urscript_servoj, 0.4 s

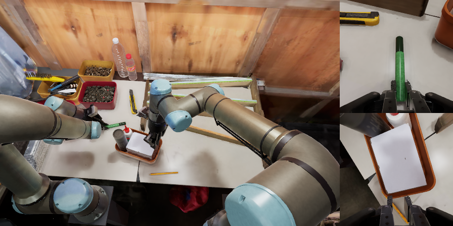R joints 124 -87 113 -107 -77 157, 245 66 153, -27 10 -96, 79 -54 -28, 22. L joints 94 -77 143 -165 -119 254, 385 359 19, 16 -48 -87, -95 -31 0, 16. Camera -120 -18 1007, 53 3 -85, 6 -100 1
servoj([2.1566, -1.5129, 1.9800, -1.8612, -1.3373, 2.7319]) # right
rq_move(192) # right
servoj([1.6341, -1.3389, 2.4974, -2.8874, -2.0783, 4.4303]) # left
rq_move(209) # left

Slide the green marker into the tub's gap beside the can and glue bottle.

servoj([2.0255, -1.8227, 2.4727, -2.2617, -1.2745, 2.1050]) # right
rq_move(191) # right
servoj([1.6348, -1.3389, 2.4974, -2.8894, -2.0783, 4.4312]) # left
rq_move(255) # left
